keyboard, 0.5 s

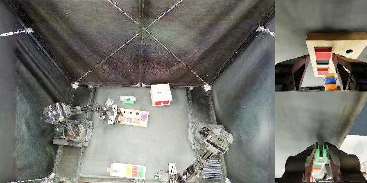R 174 1216 -50, -50 87 -1, 4 1 -100, 19. L -142 1193 350, 47 88 -7, 15 0 99, 46. Camera 1239, -1 90 44, 100 1 0

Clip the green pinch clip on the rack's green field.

R> a6 r44 w1 i8 q8 l1 x18 L> a52 r32 w11 e11
